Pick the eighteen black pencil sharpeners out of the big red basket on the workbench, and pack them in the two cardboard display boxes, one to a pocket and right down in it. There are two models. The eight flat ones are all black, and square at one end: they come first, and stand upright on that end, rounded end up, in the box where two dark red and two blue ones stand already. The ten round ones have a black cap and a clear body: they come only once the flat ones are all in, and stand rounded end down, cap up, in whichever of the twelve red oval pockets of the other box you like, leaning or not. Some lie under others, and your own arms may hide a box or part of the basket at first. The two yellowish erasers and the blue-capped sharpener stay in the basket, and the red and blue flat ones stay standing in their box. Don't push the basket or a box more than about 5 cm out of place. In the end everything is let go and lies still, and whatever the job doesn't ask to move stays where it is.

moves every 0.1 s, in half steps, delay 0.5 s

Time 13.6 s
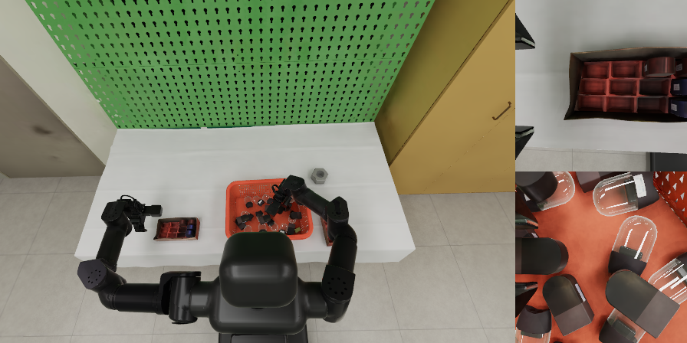C558 R532844401501600502417500556050e578752339 L359818371500600500501500400075e373743289

hold
hold
hold
hold
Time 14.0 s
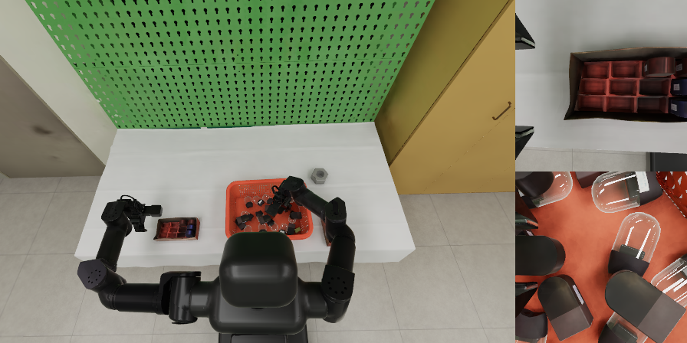C558 R532847401501600502417500556050e576753339 L359818371500600500501500400075e373743289

R500500500498500500460 L500500500500500500479
R500500500498500500460 L500500500500500500479
R500500500500502500461 L500500500500500500485
R500500500500500500465
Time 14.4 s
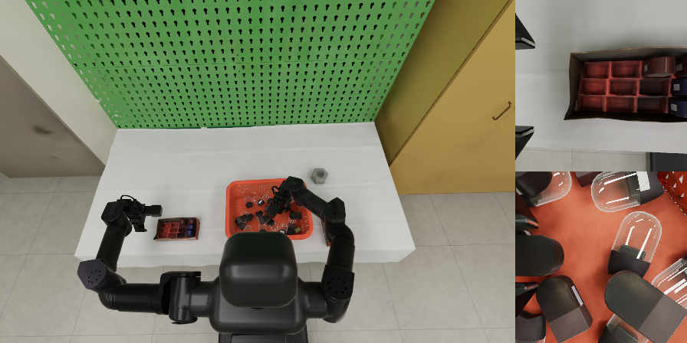C558 R532847401501600502417500556050e576753339 L359818371500600500501500400075e373743289

R500500498500500500465
R500500500500500500465
hold
L522494501496490498500
